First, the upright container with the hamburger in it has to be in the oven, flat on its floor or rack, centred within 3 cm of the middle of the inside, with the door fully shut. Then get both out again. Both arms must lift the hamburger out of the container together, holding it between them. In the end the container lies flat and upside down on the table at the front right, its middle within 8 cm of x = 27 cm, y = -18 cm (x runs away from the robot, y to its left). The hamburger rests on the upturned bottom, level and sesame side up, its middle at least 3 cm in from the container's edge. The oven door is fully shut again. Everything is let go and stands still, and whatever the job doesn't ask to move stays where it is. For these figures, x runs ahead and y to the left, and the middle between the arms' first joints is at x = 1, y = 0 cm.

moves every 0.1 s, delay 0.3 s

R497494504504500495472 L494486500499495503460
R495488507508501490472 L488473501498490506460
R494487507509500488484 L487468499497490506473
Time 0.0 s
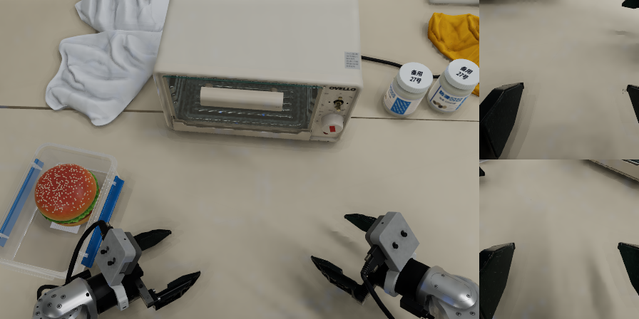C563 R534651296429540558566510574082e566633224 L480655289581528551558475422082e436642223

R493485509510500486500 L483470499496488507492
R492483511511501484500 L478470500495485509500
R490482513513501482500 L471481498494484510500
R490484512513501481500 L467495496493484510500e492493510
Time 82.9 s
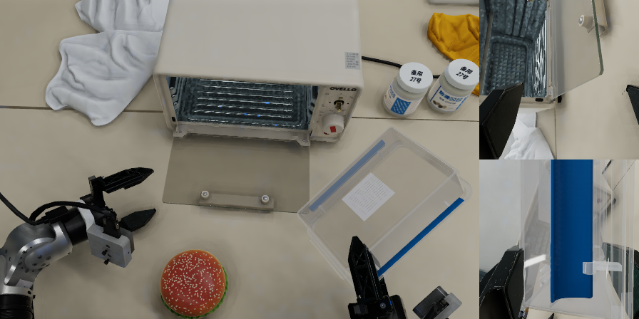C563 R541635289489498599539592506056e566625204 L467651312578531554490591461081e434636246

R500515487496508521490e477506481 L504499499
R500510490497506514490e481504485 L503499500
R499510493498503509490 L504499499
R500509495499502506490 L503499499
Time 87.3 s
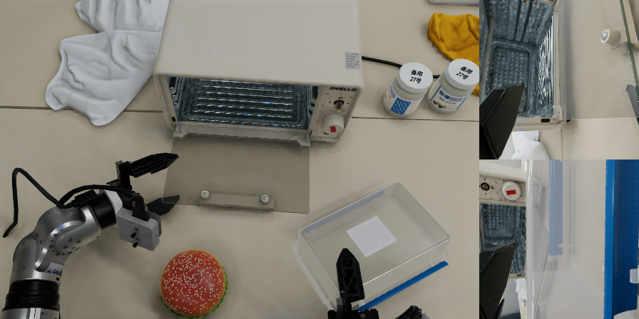C563 R539652284507536593519591463081e553633199 L477649318578531554491591460081e439637250

R509490492506495494500 L501463517502492499500
R508492494505496494500 L500466516502493498500
R506490498507494492500e504487494 L500470520502493498500
R504488500509492489500 L500470526502492499500
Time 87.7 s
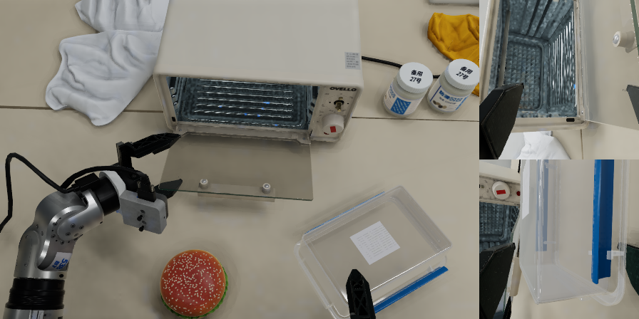C563 R543652277507539592525589461081e556625194 L478639322574532559494591459082e440637252

R504490500507492489500 L500475524502493499500
R504490500508491488500 L500482527501492500500
R504488500509491487500 L499486532500491501500
R505491500507492489500 L499489530500492501500
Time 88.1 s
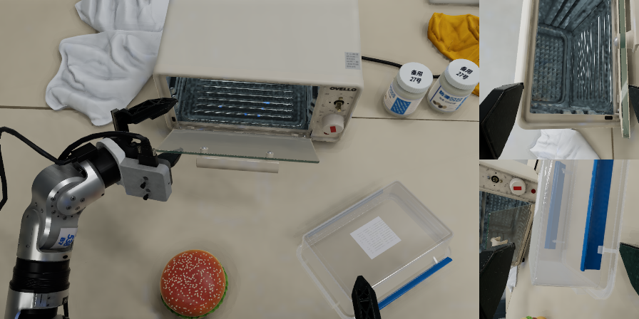C563 R544648276502530595535589471081e558620191 L479627329570528566499592461082e442633258

R504488501508491488500 L498494529500493501500
R504486502510490486500 L499497530500493501500
R503484503511490486500 L493499508495496500500
R503484504511491487500 L485503483489498499500
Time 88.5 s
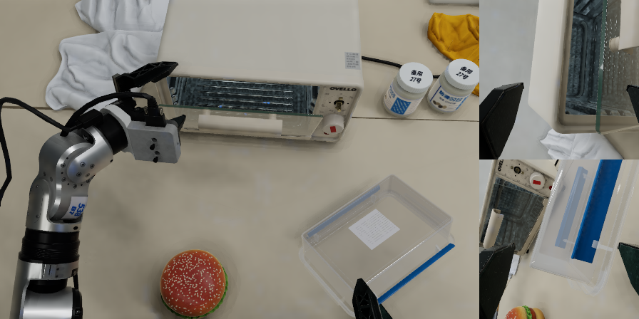C563 R545644276493520598550586486081e562615192 L479621340564527572504592462082e445628265

R503485504510492489500 L481498468488500497500
R502485505511493489500 L483492465488501495500
R501484506511492489500 L484493464487502495500
R500486505510493489500 L486495468489502496500
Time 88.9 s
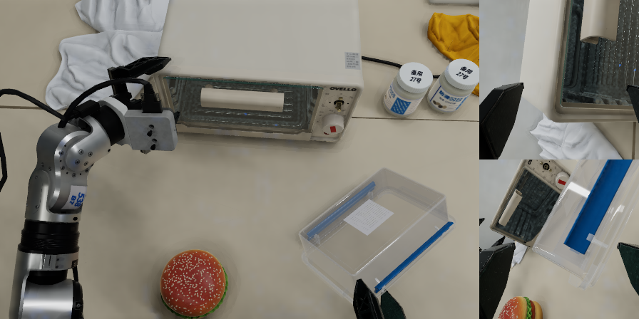C563 R544638277483508598561579504081e564612193 L475623338561536571506587451082e444627264

R496488505510491490500 L489501468487502496500
R492489505510489491500 L492508466485502495500
R494494504507491493500 L495507475489501496500
R489498503504488496500 L495508474488501496500
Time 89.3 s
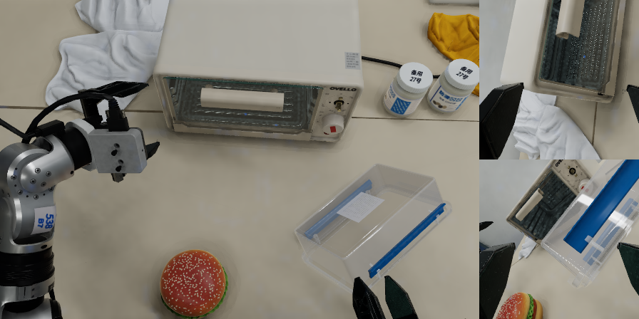C563 R543633278474499597567572518081e566612195 L470623328564543563508579439082e439630260

R483501502503484498500 L493511470485501496500
R487502502502488499500 L494509476488501497500
R486506502501488499500 L495509476488501497500e484496483
R481507502501485499500 L494513471485501496500e481494479
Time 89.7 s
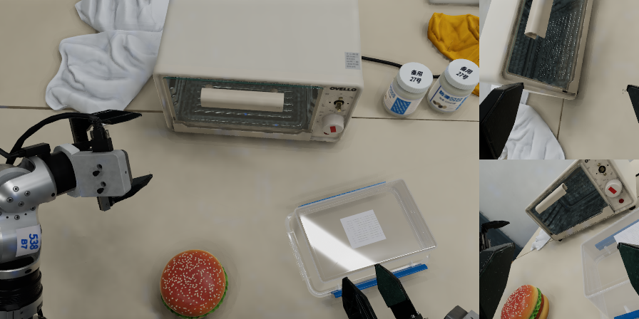C563 R537630279459492591566566536081e568612198 L468627317569549553510566426082e436631255

R485508501500488499500 L496511476488501497500
R485508502499488496500 L500510475487502495500
R482509503500485493500 L497511470485502496500
R487507503501488493500 L496509477488501497500e486492482
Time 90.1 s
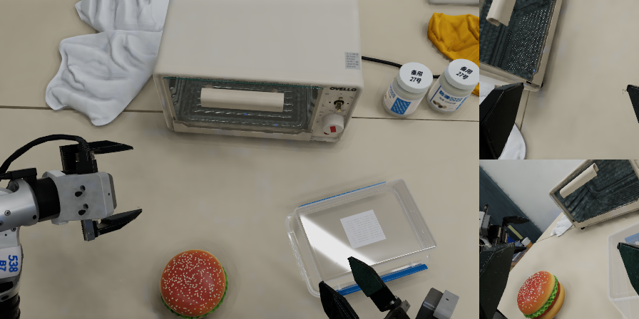C563 R530630280443488581558564550081e571614203 L466632307571555543511551415082e431631248

R488509503500489492500 L499507476488501497500e485489482
R485508504501486490500 L503510471484501496500
R482508505502482487500 L509512464480502494500
R483510505501482487500 L510510464481502494500
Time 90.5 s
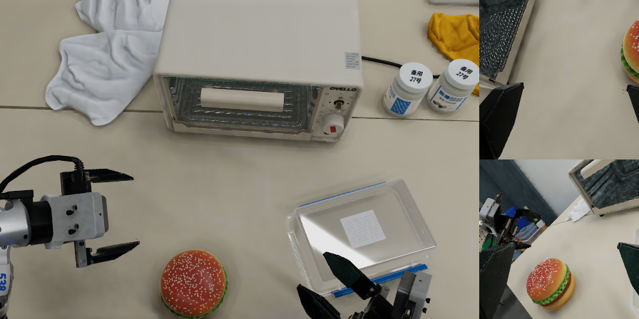C563 R523631280429491570552561560081e573616210 L465635298575558531511536407082e428631243

R485511504502483486500 L511509464481502495500e491491483
R486511504503484486500 L511509463480501495500e490489483
R488511503504485484500 L508505476487501497500
R490511503505486483500 L504502490494500498500
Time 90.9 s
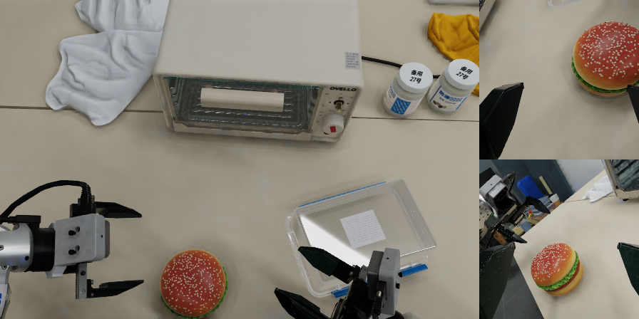C563 R515633281414498552543553573081e575616218 L468639285580558515509513401082e425629237

R492511502506487483500
R492511503506487483500 L498502501
R493510503507487483500 L498502502e495491498
R493510504507487482500 L497502502e495490498
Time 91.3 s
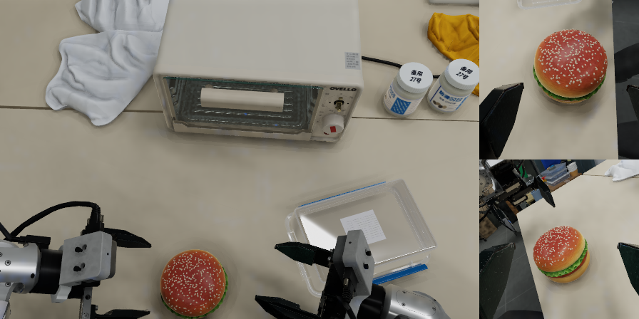C563 R509635280406511532534541585081e576616228 L471641278582556505507498400082e423626233

R494509504507488482500 L497501501
R495508505507488483500 L498501501
R495506505508490483500 L497502501
R495505506509492483500 L496502502
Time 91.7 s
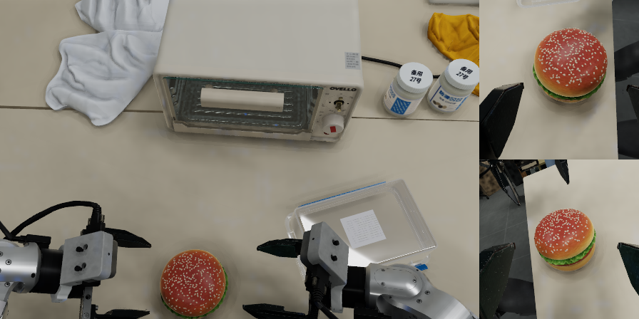C563 R504638279405528514522528593081e575616236 L471641278582557505507498400082e422624233

R498503507507497488500 L497502502
R499501508508497488500 L497502502
R498500509510496486500 L496502502
R497498509509497488500 L496502502e497494498
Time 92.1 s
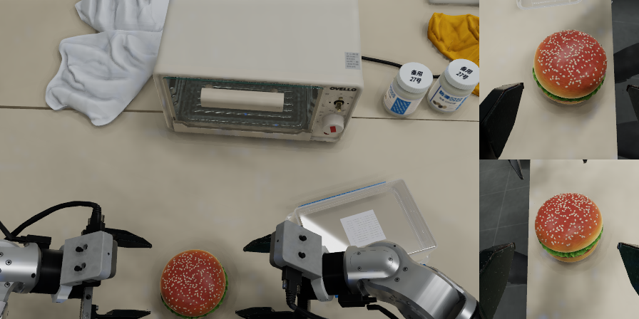C563 R501641278411545503511517598081e573614244 L471641277582556505507498400082e421624233

R498500509508497488500 L496502502e497493498
R497499510509496486500 L497502501
R498498510509497489500 L498501502
R501499509505501494500 L497502502
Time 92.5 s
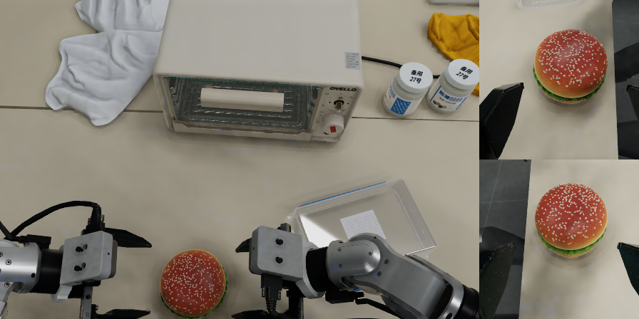C563 R499642277418557499505509600081e571612250 L471641278582557505507498400082e421624233

R502498510503503499500 L497502502
R501495511503503501500 L496502502
R501493511504503501500 L496502502
R500493512504503501500 L496501502
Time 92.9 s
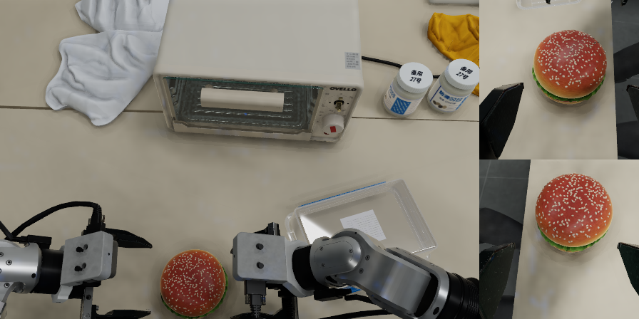C563 R498643277426567497499503600081e569611254 L471641277582556504507498400082e421623233

R501493512504503501500 L496501502
R501493512503503501500 L496502502
R501493512504503501500 L496502502
R501494512504504501500 L496502502
R500493512504503501500 L496502502
R501493512504503501500 L496502502
R501493512503503501500 L496501502
R501493512504503501500 L497500502
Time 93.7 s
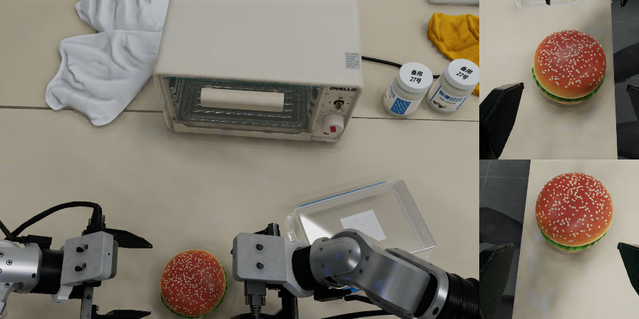C563 R498643277425567497499503600081e569611254 L471641277582556504507498400082e421623233

R501493512504503501500 L499500501
R501493512504503501500
R501493512503503500500
R498506513504504501479 L500515501500500501479
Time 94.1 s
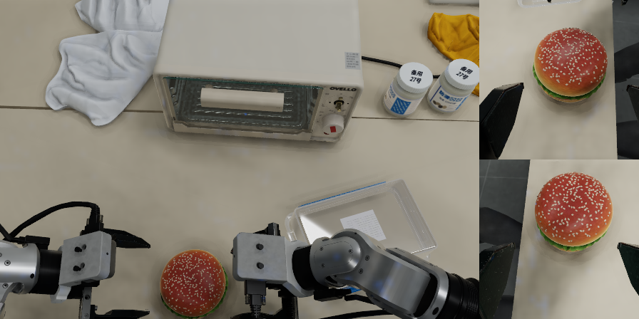C563 R498643277425567497499503600081e569611254 L471641277582557505508498400082e421623233

R495520515504504501479 L502529501500500501479
R493526516504504501489 L504537500500500500489
R494525517505504500500 L505535500
R493516515505503500500 L508524500
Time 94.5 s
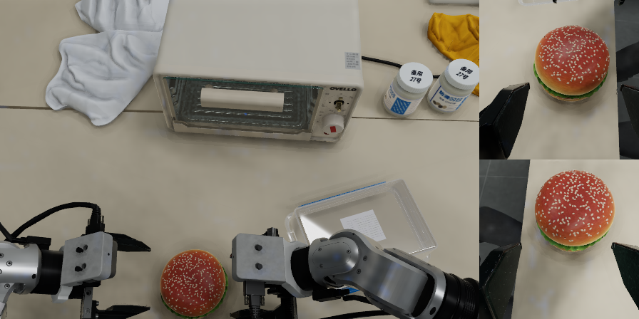C563 R498646277425566497499504600066e569612254 L471643278582557505508498400067e421624232

R491508514504503500500 L511515500
R489500513504503500500 L514507500
R489497513504503500500 L515503500
R491494511503503500500 L512501500
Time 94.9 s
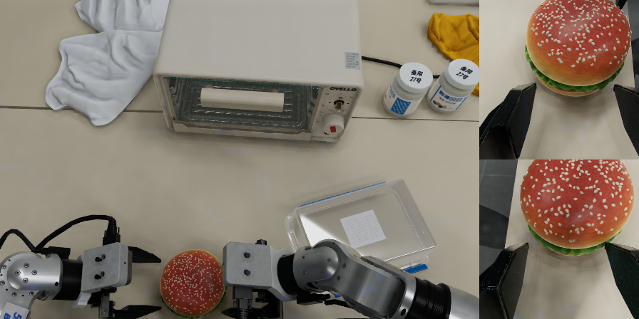C563 R494655277425566498499503600060e566618255 L473654278582557506509498400061e423628231

R492492508 L509499500
R495484508502501502500 L509491500
R497477507502500503500 L510484500
R500462507503500505500 L514469500
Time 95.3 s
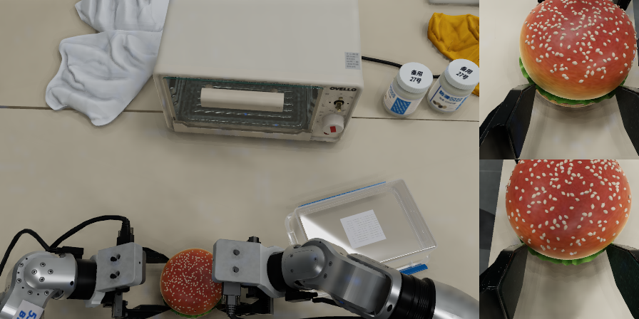C563 R493657280428569501502501600060e564619257 L476655278581559506509497400061e424629233

R502450508503500505500 L516458500501501497500
R503444507502500505500 L518453499
R503443505502499505500 L517454498
R499458504502499506500 L513471497
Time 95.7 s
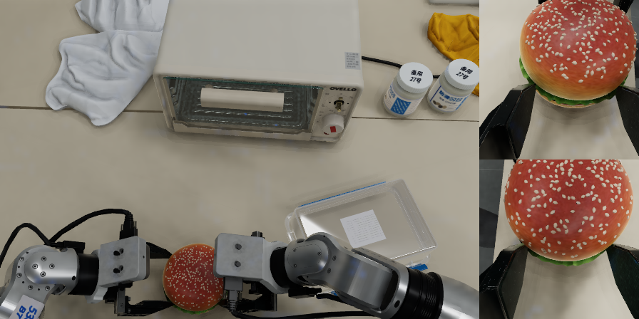C563 R494651281429570502503501600061e564616258 L478649279580559506510498400061e424628236

R495473503502499506500 L507488495
R493483504502499506500 L504498496
R491484505503499506500 L504499498
R491484505504499506500 L504499498
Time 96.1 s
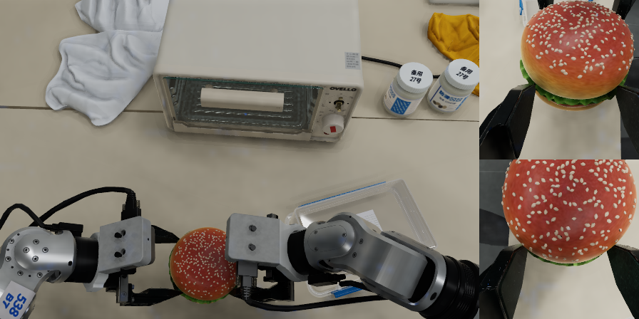C563 R498639281429571502504502600061e566609259 L482636280581559507510498401061e424624244

R492484506504499506500 L504499498
R492484506504499506500 L504499498
R492484506504499506500 L504499498
R491484506504499506500 L504499498
R491484506504499506500 L504499498
R492484506504499506500 L504499499
R492484506504500506500 L504498498
R492484506504499506500 L504499498
R506480509504501506500 L518495502501504499500
R520477512504503506500 L532491506501505499500
R524475512504503506500 L537491506500506499500
R525476512505502506500 L537497505498505500500
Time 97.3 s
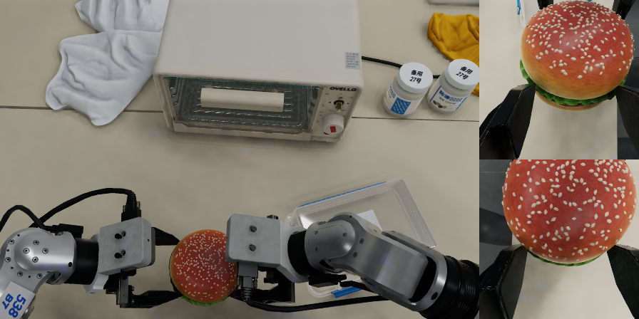C563 R499639281429571501505503600061e568608257 L483635280581559506509498400061e426624247

R527475514506502507500 L538498507497505500500
R525476515507502507500 L536499507498504500500
R525477516507502506500 L536501508499504501500
R527478517508502506500 L538501509499505501500
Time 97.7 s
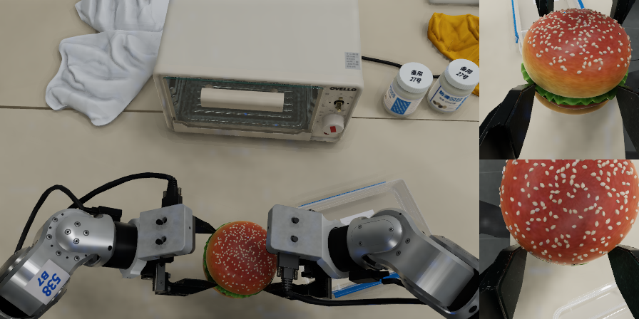C563 R511637282430571504510505599061e573604250 L495632282582558502503499400062e432624257

R527479517508502506500 L537502509500505501500
R527480518509502506500 L537503509500505501500
R530480519509502505500 L540502510501505501500
R529480519509502505500 L538502510501504500500
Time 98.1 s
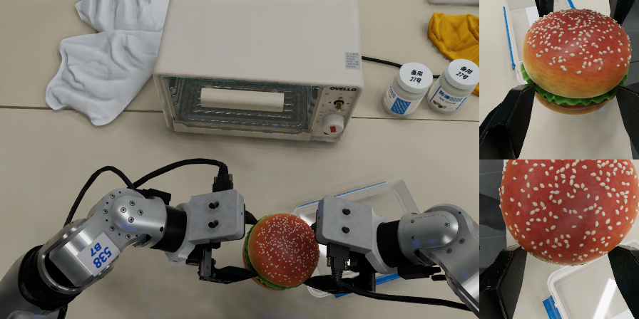C563 R525636284429570507516507598061e577599241 L509631286581558496497497400062e444622267

R530481519510503504500 L539502510501504500500
R530481518510503504500 L539501510501505500500
R528480518510502504500 L538500510502505500500
R517480516509501504500 L526500506502504500500
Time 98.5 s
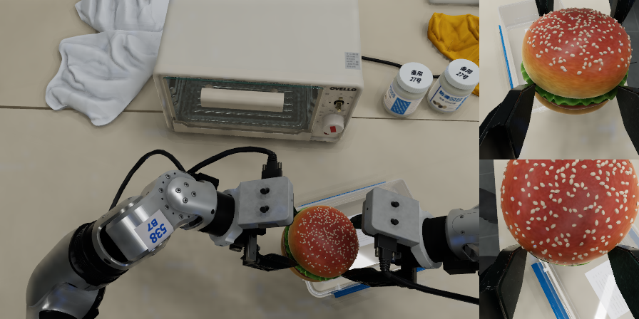C563 R537637287429570510521507597061e577597237 L521632289581558492492496400062e454620272

R513481514508500504500 L522500504502503500500
R512482513508500503500 L521499503502503500500
R512483513508501503500 L522497504503503500500
R510483512508500503500 L519497502503504500500
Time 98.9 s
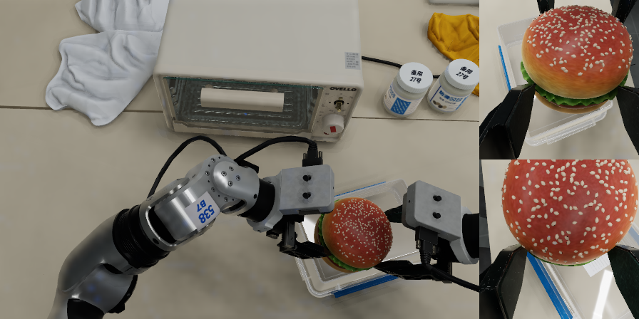C563 R546637289429570514525506597061e578597236 L530632292580558489489496401062e462618274

R507483511508500504500 L517497501503503499500
R506484510507500503500 L515497500503503499500
R505484510507500503500 L515497500503503499500
R505484510507500503500 L515496500503503500500
